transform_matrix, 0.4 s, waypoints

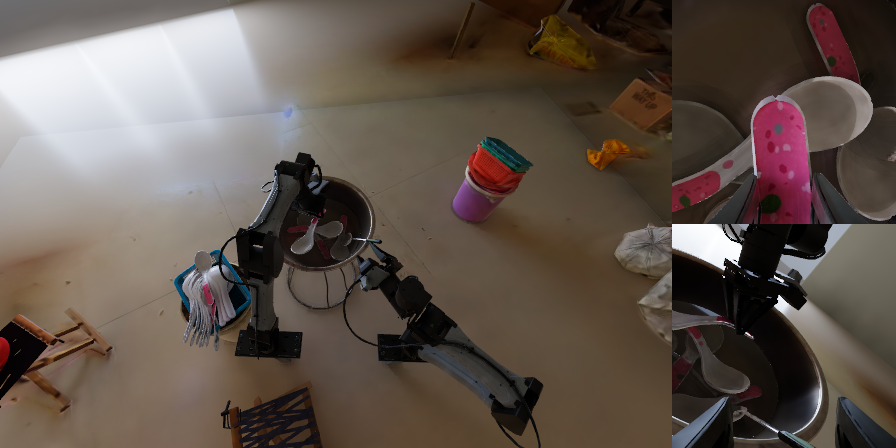R 205 -68 652, 84 53 -6, 44 -63 63, 52. L 398 87 551, 6 -31 -95, -41 -87 26, 26. Camera -133 8 1352, 52 2 -85, 3 -100 0
right matrix: -0.300 0.443 0.845 0.205 0.563 -0.633 0.532 -0.068 0.770 0.635 -0.060 0.652; gripper: 0.052
left matrix: 0.910 -0.410 0.059 0.398 -0.374 -0.874 -0.311 0.087 0.180 0.261 -0.949 0.551; gripper: 0.026

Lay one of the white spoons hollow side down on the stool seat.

right matrix: -0.538 0.385 0.750 0.189 0.505 -0.566 0.652 -0.051 0.676 0.729 0.110 0.667
left matrix: 0.924 -0.372 0.086 0.352 -0.290 -0.830 -0.477 0.077 0.249 0.416 -0.875 0.625; gripper: 0.000
